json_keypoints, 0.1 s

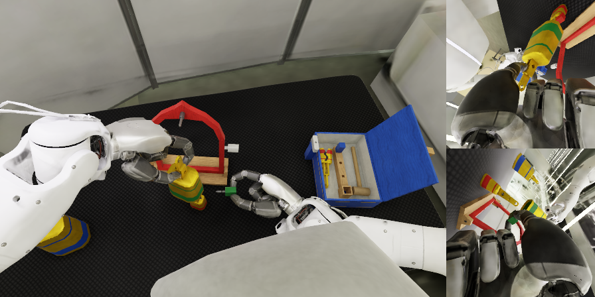R 401 -33 109, 21 94 -26, -96 24 10, 15, tips -41 -84 196, -37 -104 196, -20 -77 99, -1 -80 93, 17 -86 82. L 423 75 253, -30 -40 -87, 80 -60 0, 15, tips -43 84 194, -42 108 194, -21 76 101, -1 78 95, 16 83 83. Camera 176 45 780, 46 -11 -88, -23 -97 0
{"right": {"points": [376.2, -146.0, 139.9, 418.3, -37.1, 107.1, 384.6, -28.6, 110.6], "thumb": [-41.0, -84.0, 196.4], "index": [-37.4, -104.2, 195.7], "middle": [-19.9, -76.7, 99.2], "ring": [-0.7, -79.9, 92.8], "little": [16.9, -86.4, 81.7]}, "left": {"points": [459.0, 122.7, 357.4, 436.9, 64.5, 253.4, 408.8, 85.7, 253.4], "thumb": [-42.6, 84.5, 193.8], "index": [-41.6, 108.3, 194.2], "middle": [-21.2, 75.5, 101.0], "ring": [-0.8, 77.5, 94.9], "little": [16.4, 83.3, 83.3]}}

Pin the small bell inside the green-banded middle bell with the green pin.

{"right": {"points": [376.3, -145.9, 140.0, 411.1, -35.2, 107.9, 391.8, -30.4, 109.9], "thumb": [-41.0, -83.9, 196.5]}, "left": {"points": [462.4, 109.1, 342.8, 433.8, 55.4, 238.9, 418.1, 67.9, 238.7], "index": [-41.5, 108.2, 194.1]}}
